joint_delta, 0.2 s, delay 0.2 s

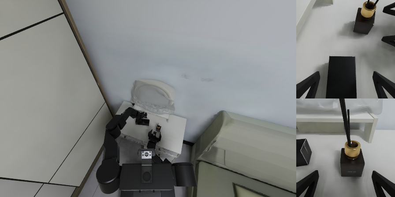R joints -4 0 45 -89 -2 -64 16, 422 -89 51, 92 -31 -23, -32 -95 -1, 84. L joints 67 -11 -78 34 31 -70 -4, 535 19 73, -10 -68 -72, -99 12 3, 85. Camera -78 -11 1206, 63 0 -78, -1 -100 -1

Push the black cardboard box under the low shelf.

R510505497501502499507501 L405369583758643714321491
